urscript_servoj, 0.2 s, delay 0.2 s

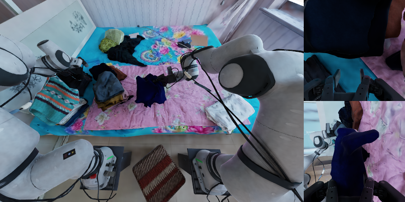R joints 8 43 1 -101 81 100 -51, 564 2 142, -18 96 -21, -2 -22 -98, 49. L joints 32 35 -7 -97 -5 136 71, 636 630 109, 12 -9 -99, -67 -74 -2, 50. Camera 75 5 715, 48 3 -88, 3 -100 -2
servoj([0.1458, 0.7476, 0.0193, -1.7651, 1.4155, 1.7369, -0.8875]) # right
rq_move(114) # right
servoj([0.5601, 0.6035, -0.1301, -1.7013, -0.0797, 2.3693, 1.2371]) # left
rq_move(112) # left

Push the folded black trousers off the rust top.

servoj([0.1197, 0.7972, -0.0251, -1.5949, 1.1583, 1.5069, -0.8222]) # right
rq_move(226) # right
servoj([0.5564, 0.6766, -0.1274, -1.6984, -0.0759, 2.4430, 1.2430]) # left
rq_move(114) # left
